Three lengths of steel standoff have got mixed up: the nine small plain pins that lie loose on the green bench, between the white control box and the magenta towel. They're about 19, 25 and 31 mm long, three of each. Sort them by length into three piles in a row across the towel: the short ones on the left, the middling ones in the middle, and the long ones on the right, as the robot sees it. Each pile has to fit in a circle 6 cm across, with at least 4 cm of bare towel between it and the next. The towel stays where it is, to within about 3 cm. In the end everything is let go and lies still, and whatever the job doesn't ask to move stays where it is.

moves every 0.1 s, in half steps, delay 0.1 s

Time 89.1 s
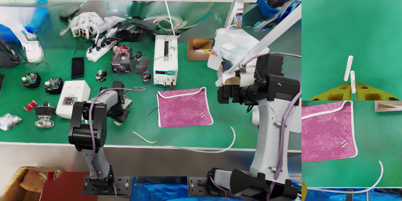C560 R579648338500589546600501498094 L460722349499600499590500456002

L501506493
L501506493
L500506494
L500496496500500500499
L500486500504500500499
L502468506511500500499
L502450514518500497499
L501434519524500497499
L502422521529500497499
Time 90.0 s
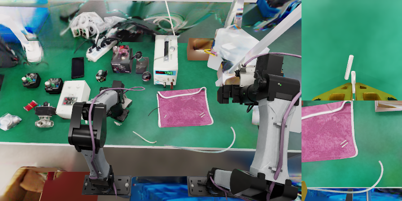C560 R579648338500589546600501498094 L460719350500600503590502456002

L503438514523500497499
L502460506514500498499
L500478500506500500499
L500484500
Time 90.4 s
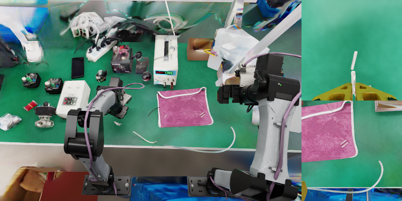C560 R579648338500589546600501498094 L460714351500599511590504457002

L500484500
L500484500
L501484502
L501486502
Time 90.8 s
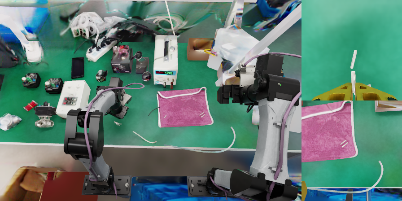C560 R579648338500589546600501498094 L460713351500599511590505457002

L500492500
hold
hold
hold
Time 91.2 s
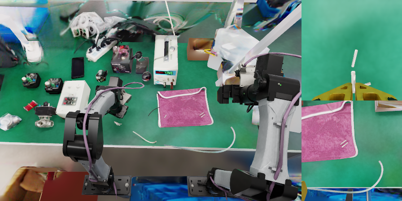C560 R579648338500589546600501498094 L460712351500599512590505457002

hold
L519500499500502500499
L537498500500504500499
L561494501500506500499
L579492503497508499499
L585490509497508499499
L588490514497508499499
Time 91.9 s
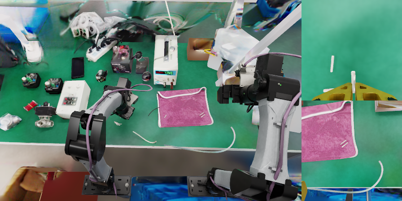C560 R579648338500589546600501498094 L472710350502599512587505450002

L587500512496506500499
L587506506492506501499
L587508506493506503499
L587506506494508502499
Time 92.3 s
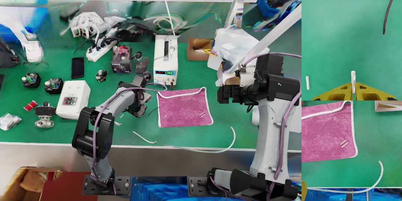C560 R579648338500589546600501498094 L486708351503599511583504444002

L585508507494508502499
L585508507494508502499
L585510509493508503499
L587514506493508503499
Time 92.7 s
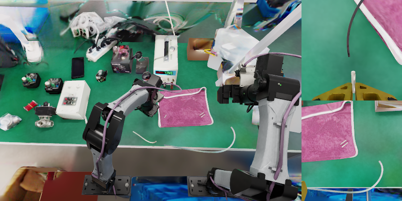C560 R579648338500589546600501498094 L503708352504599510578503438002

L588516503493508503499
L587518501493508503499
L587520501493508503499
L587524501493510503499
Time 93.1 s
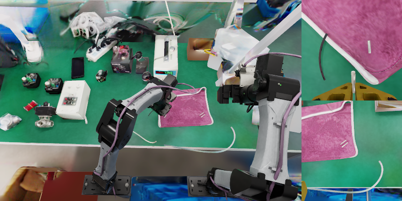C560 R579648338500589546600501498094 L515708353505600509574502433002

L586528500491510504499
L585532498491510504499
L579538498491508506499
L568542496491508506499
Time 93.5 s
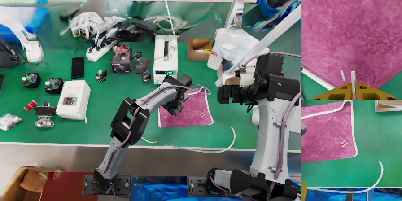C560 R579648338500589546600501498094 L530710354505600508569502428002

L553540493491506506499
L539542495493504505499
L531542496493502503499
L527542498494500502499
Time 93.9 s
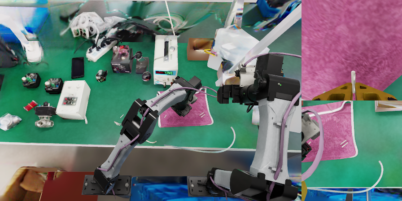C560 R579648338500589546600501498094 L538713354504600506567502425002

L525540498494500502499
L523536497494500502499
L520536496
L516538496
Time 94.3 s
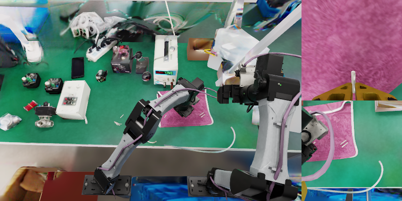C560 R579648338500589546600501498094 L540715354504600506566502425002

L514540497
L514542498
L514538498
L515532500
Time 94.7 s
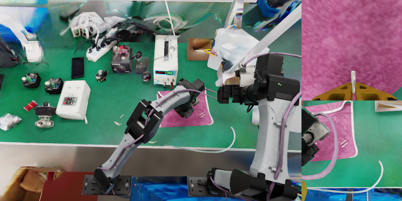C560 R579648338500589546600501498094 L540718353502600504566502425002

L516526502
L514526503
L514526503497500499514
L513526501497500499509
L511522500497500499506
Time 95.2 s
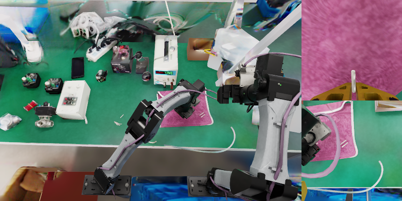C560 R579648338500589546600501498094 L541719354503600504566501425012

L508514499
L504502500
L503496503
hold
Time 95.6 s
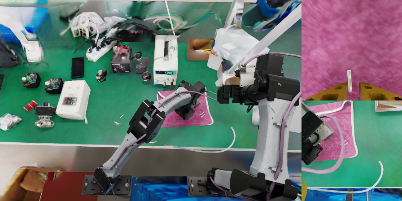C560 R579648338500589546600501498094 L542721353503600503566500425011

hold
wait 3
L496486500
L494474500
L481450501
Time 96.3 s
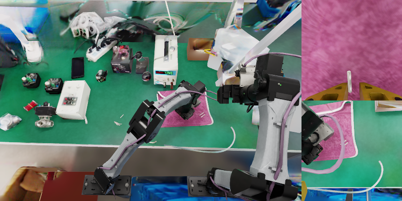C560 R579648338500589546600501498094 L542720354503600504566500425011

L468432500501498502500
L447424498501498502504
L429410501504496500500
L411412504506496500500
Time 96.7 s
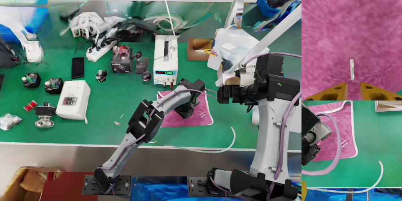C560 R579648338500589546600501498094 L538715353502600503568500426014

L403426505506496500500
L403448505506498500500
L403466505507500501500
L407474505508500499500
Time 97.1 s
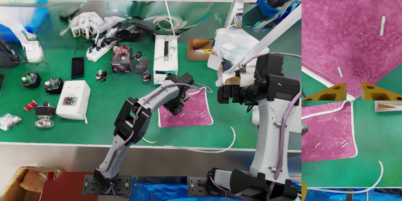C560 R579648338500589546600501498094 L523708353502600502571501430014

L409474509510500498500
L410476513512500497500
L410478513513500499500
L410484513513502499500
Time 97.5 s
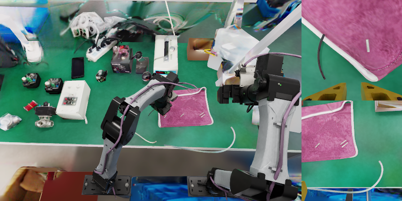C560 R579648338500589546600501498094 L509708353502600503574501433014

L409486511513502499500
L407490510513502499500
L407490510513502499500
L409492509513502501500
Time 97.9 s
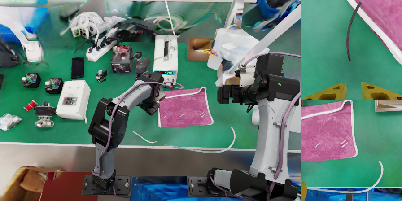C560 R579648338500589546600501498094 L494709354502600505576502435014

L411494510513502501500
L411496510512502502500
L411496508512502502500
L438492506512504502500
